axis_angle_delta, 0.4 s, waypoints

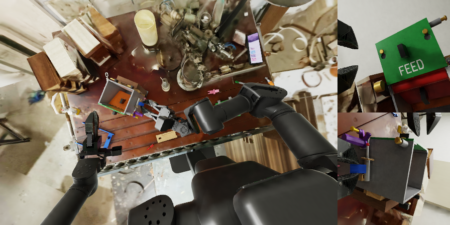R 361 255 149, 61 69 -40, 79 -59 17, 16. L 371 469 215, 92 -35 18, 28 26 -93, 31. Camera 288 136 700, 1 1 -100, -25 -97 -1

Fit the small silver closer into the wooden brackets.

right position: -0.5 0.3 0.3; rotation: -0.77 0.63 0.03 5.1; gripper: 0.0
left position: 0.0 0.0 0.0; rotation: 0.59 0.63 -0.50 0.1; gripper: 3.2
